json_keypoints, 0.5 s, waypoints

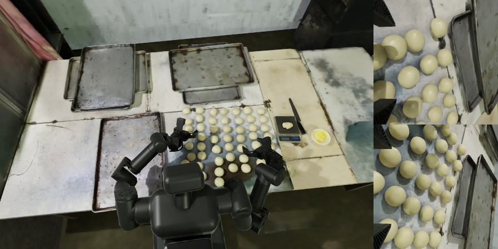R 378 -438 139, 76 31 -57, 38 -92 0, 108. L 528 -76 104, 65 -43 -63, -44 -88 15, 108. Camera -122 -14 1347, 48 -3 -88, -9 -100 -1
{"right": {"points": [287.1, -476.1, 207.5, 353.6, -379.3, 138.9, 402.8, -497.5, 139.3]}, "left": {"points": [450.5, -24.2, 179.8, 499.9, -132.7, 114.3, 556.5, -19.5, 94.7]}}

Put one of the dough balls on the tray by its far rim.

{"left": {"points": [437.1, -33.7, 161.5, 485.5, -127.3, 75.4, 539.8, -11.3, 75.2]}}
